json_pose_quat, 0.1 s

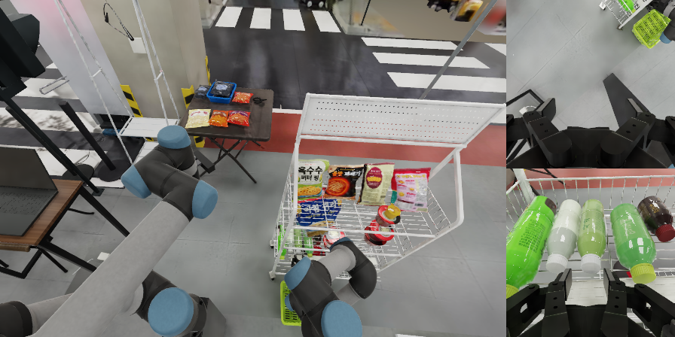R 397 -284 -450, 82 3 -57, 1 -100 -3, 39. L 334 243 306, 0 0 -100, -67 -74 0, 85. Camera -62 19 956, 65 3 -76, 7 -100 2
{"right": {"position": [0.397, -0.284, -0.450], "rotation": [0.018, -0.886, 0.002, -0.463], "gripper": 0.039}, "left": {"position": [0.334, 0.243, 0.306], "rotation": [0.002, 0.934, -0.357, -0.001], "gripper": 0.085}}

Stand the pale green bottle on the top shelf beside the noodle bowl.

{"right": {"position": [0.411, -0.285, -0.454], "rotation": [0.016, -0.884, 0.012, -0.468]}}
